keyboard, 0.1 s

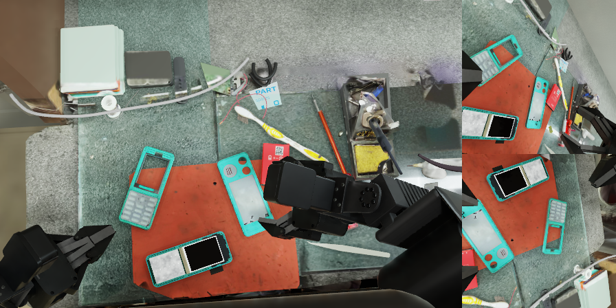R 59 802 126, -58 79 19, 20 -8 98, 65. L -177 801 69, 61 62 49, 62 2 -79, 0. Camera 898, 0 97 23, 100 0 0

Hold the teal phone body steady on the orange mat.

R> a16 f7 s12 q4 l1 x1 L> d9 f8 s7 e2
